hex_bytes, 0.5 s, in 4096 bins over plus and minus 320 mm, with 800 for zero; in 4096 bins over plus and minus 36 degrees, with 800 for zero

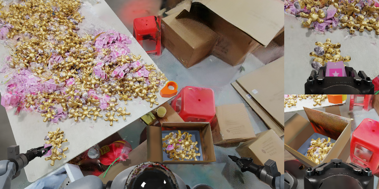R 505 1066 96, -44 75 49, 84 15 52, 0. L -592 1102 155, 15 87 48, 98 -17 1, 49. Camera 1470, 0 91 42, 100 0 0

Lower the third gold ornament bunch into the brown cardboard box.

800800800800800800FFF98E8CB54266F8F2916EF8
